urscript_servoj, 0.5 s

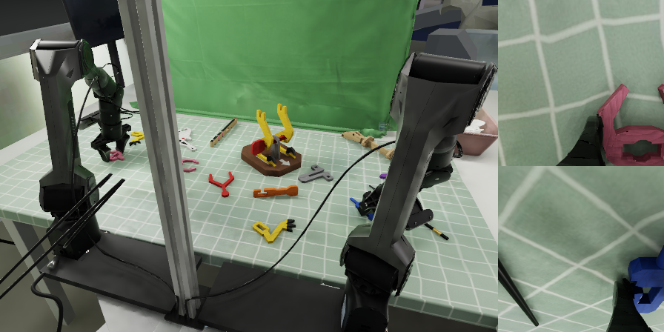R joints -25 96 -36 55 34 64, 287 -314 15, 36 35 -86, -71 71 -1, 34. L joints 21 111 -67 16 44 -74, 333 477 13, 4 26 -96, 99 -15 0, 55. Camera -390 -207 531, 81 25 -54, 29 -96 0
servoj([-0.4371, 1.6837, -0.6214, 0.9536, 0.5875, 1.1220]) # right
rq_move(169) # right
servoj([0.3728, 1.9320, -1.1668, 0.2878, 0.7711, -1.2896]) # left
rq_move(114) # left

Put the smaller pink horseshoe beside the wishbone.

rq_move(171) # right
servoj([0.3401, 1.8639, -1.1981, 0.2588, 0.8704, -1.2601]) # left
rq_move(217) # left
